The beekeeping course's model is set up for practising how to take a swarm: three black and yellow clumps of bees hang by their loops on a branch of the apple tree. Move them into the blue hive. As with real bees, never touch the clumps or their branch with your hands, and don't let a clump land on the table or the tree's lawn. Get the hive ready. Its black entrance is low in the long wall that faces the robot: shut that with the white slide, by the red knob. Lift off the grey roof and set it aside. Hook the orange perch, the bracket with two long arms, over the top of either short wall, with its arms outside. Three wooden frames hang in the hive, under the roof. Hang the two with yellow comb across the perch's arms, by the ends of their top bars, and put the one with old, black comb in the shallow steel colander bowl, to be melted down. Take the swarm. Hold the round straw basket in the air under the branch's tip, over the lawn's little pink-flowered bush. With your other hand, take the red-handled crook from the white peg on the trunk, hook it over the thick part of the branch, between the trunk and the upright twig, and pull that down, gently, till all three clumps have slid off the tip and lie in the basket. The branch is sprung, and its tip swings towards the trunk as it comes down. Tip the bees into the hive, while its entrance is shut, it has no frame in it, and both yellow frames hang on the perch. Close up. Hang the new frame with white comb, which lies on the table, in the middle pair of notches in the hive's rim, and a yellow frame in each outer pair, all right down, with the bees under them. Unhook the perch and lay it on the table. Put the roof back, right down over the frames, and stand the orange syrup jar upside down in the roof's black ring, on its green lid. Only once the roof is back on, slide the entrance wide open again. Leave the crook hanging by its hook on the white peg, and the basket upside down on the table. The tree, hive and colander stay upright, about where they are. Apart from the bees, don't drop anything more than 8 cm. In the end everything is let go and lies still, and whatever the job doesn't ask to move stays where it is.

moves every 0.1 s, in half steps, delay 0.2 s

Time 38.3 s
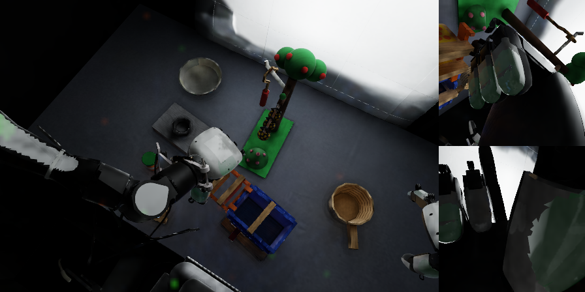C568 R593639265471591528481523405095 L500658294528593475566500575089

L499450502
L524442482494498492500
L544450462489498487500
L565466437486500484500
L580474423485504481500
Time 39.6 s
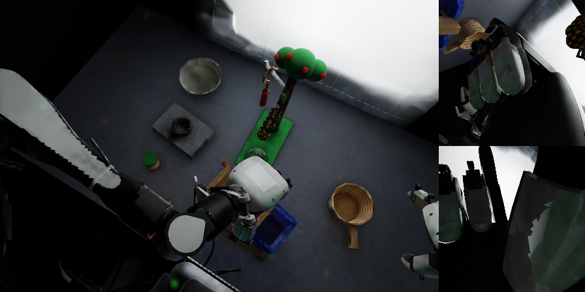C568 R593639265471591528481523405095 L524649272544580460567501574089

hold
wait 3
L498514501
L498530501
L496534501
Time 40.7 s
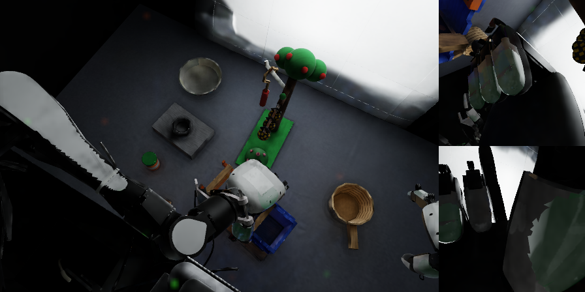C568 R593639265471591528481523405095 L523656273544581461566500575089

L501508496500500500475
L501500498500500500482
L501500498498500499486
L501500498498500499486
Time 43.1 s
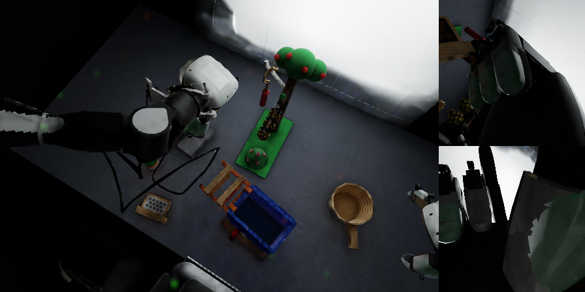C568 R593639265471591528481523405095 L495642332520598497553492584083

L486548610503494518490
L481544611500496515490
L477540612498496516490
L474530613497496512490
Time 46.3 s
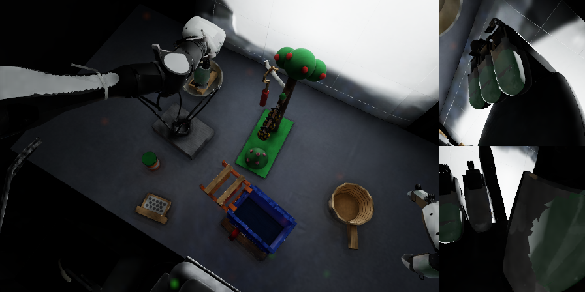C568 R593639265471591528481523405095 L495658369538592501527488595083

L534502462499476458490
L536504462497476458486
L540504459498476456490
L542508456497478458486
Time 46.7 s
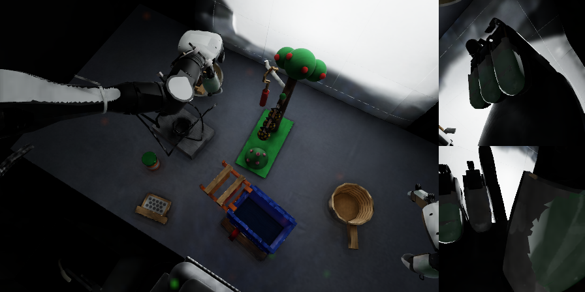C568 R593639265471591528481523405095 L502656363566574511503483599068

L546510453496478455490
L548510453496478455487
L549512451496478455490
L549514450496478455486
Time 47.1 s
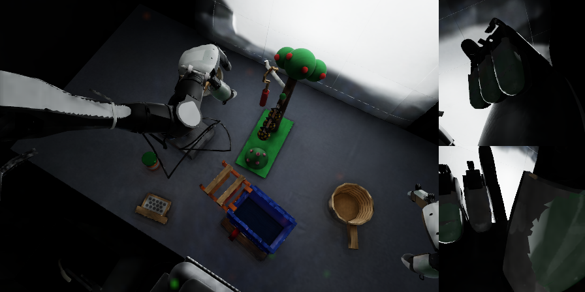C568 R593639265471591528481523405095 L509656357584548524480487597053

L552516448496478455490
L556528457495484467491
L559540469496490478495
L541530480497496489500
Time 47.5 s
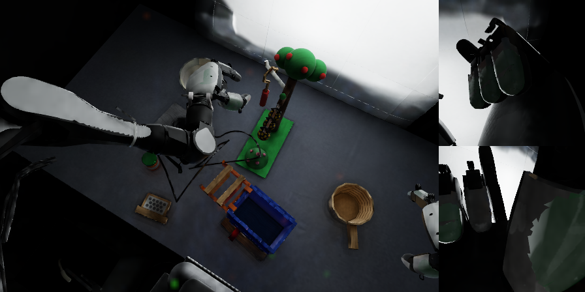C568 R593639265471591528481523405095 L518656351590521537462496593040

L523520484
L509510490
L501504496
hold
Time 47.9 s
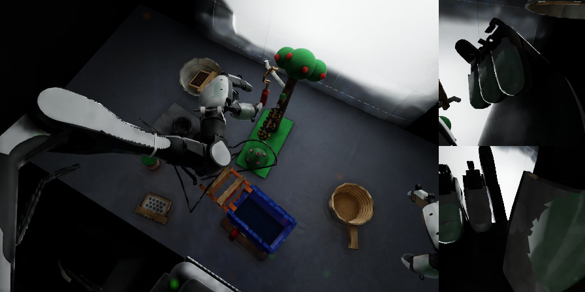C568 R593639265471591528481523405095 L523660348591517538461500592038

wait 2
R492512498504516507493 L515506506
R487524496508534517493 L532510511501498498500
R473536494509540521488 L536508512
R459542497510540524490 L543506504
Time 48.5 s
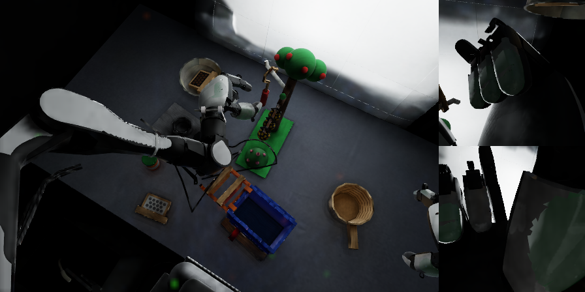C568 R596640264472589536466526410092 L523661351590517541459498591038

R456542500510542524486 L539506503
R461542499510542524490 L534506505
R460540501512542524485 L522502502500500500464
R463542500512542522489 L513500497500500500464
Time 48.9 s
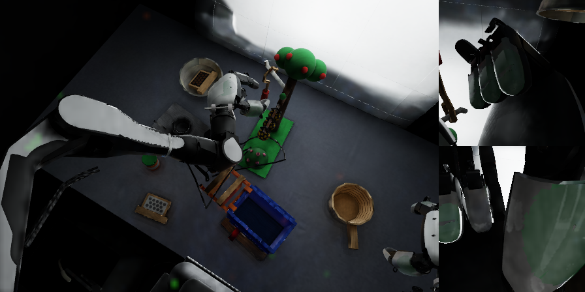C568 R591647263473582551436524427077 L529663352590516540459499591038

R462542502512544522486 L507484496500502500479
R463542500510544524490 L504468499501502498488
R462542502510544524486 L493468519501500498488
R463540504512542522490 L478476540501498498488
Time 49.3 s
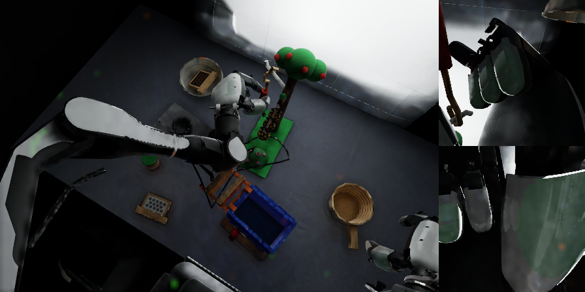C568 R587655261481574565412517455061 L531662351590518540460500591016

R465540505512542522485 L466486555
R466542501511544522489 L460488561502500501490
R474546503508534517491 L447456535492514514490
R480554505506522510495 L432426504480526526490
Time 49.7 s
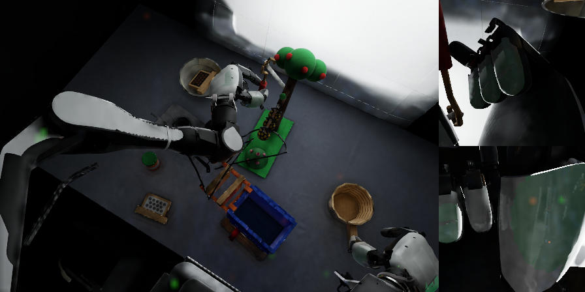C568 R581662261492565575401504486045 L527659358591517539460500592016

R488536505501510504500 L423392493478530525490
R493518502 L411380500480528526490
R497504503 L415394491485530525490
L427408478488532520490
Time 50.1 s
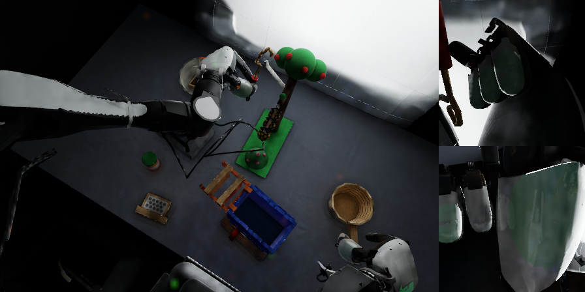C568 R578669261496564577400498496041 L518648353589545511484508598016

L457446453502538515490
L490476433512542510490
L507510417518544511490
L518524414521544508490
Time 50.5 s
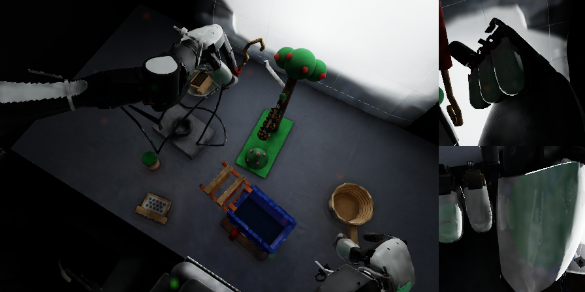C568 R578669261496564577400498497041 L510637345581557490508507599016

L511520445515528506490
L503510476505512504490
hold
L496498505
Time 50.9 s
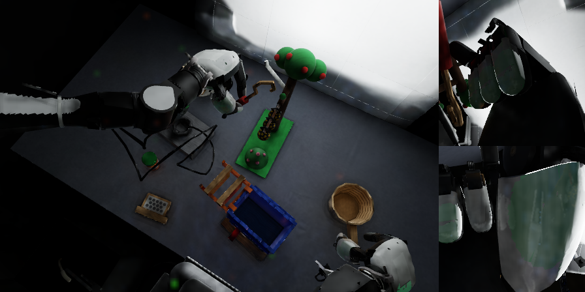C568 R578669261496564577400499497041 L513640333576561478528500596016

hold
hold
hold
hold
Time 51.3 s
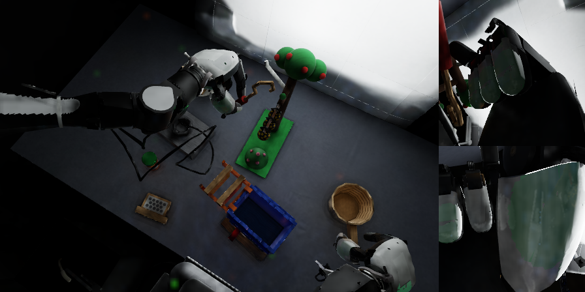C568 R578669261496564577400499497041 L513640333576561478528500596016

hold
R502520501
R506538502
R504546499
R494546500
R494528500499498502460
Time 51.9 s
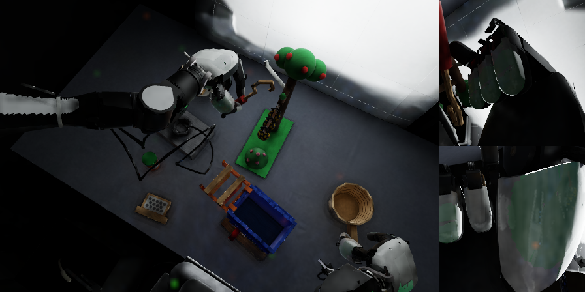C568 R581673262498563577400501497041 L513640334576561478528500596016

R496514501499498502460
R498504501499500502477
R498502499500500500488
R498502499500500500488
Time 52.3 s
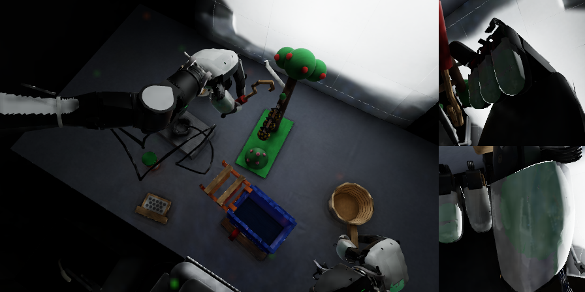C568 R580677262497564577400500497015 L513640334576561478528500596016

R499502498499500502488
R500474500
R500444500
R493428525499486504490
R493426546496476507490
R488432571492464514490
